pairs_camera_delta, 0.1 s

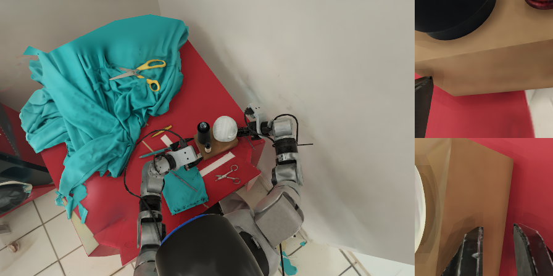R 105 -20 869, -74 8 67, 65 -21 73, 14. L -40 38 849, 69 -32 65, 40 92 3, 65. Camera 855, 0 -29 -96

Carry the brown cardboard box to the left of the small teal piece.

R: position x=-9 y=+1 z=-9 rotation rx=-1.1 ry=-2.8 rz=+0.4 grip=+1 | L: position x=+9 y=-5 z=-12 rotation rx=+1.4 ry=+1.8 rz=+1.1 grip=-1
